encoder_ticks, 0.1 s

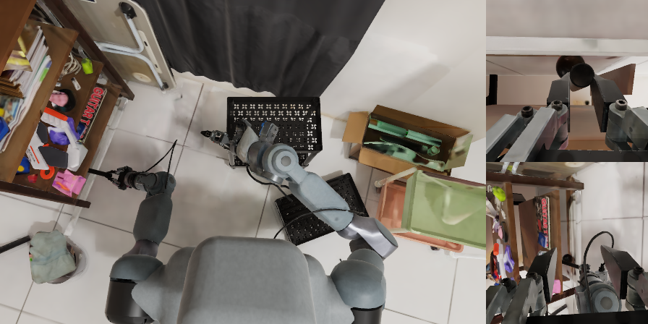R joints -42 66 -16 113 120 -17 50, 424 141 378, 36 74 -56, -11 -57 -82, 44. L joints 66 -75 -25 -63 133 22 63, 328 567 67, 16 86 -48, -98 18 0, 17. Camera 108 9 1445, 22 1 -98, 6 -100 0
1568,2804,1869,3328,3411,1853,2613,44,2795,1198,1764,1335,3558,2297,2770,17

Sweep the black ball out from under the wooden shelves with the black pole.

1568,2804,1869,3328,3411,1853,2613,45,2813,1191,1800,1289,3549,2292,2812,0
